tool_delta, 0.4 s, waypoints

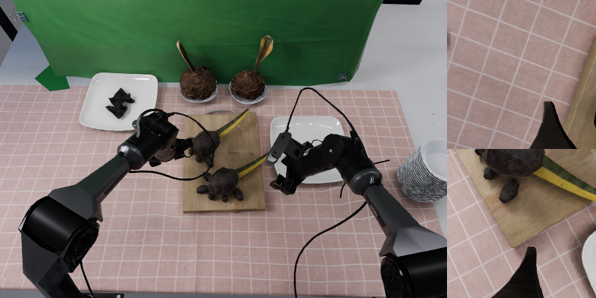R 161 729 348, -37 91 20, 48 0 88, 70. L -141 757 407, -8 97 24, 94 0 33, 38. Camera 863, 2 87 50, 100 -2 0

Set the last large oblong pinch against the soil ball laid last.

R500500500500500500501 L540364540491504511509
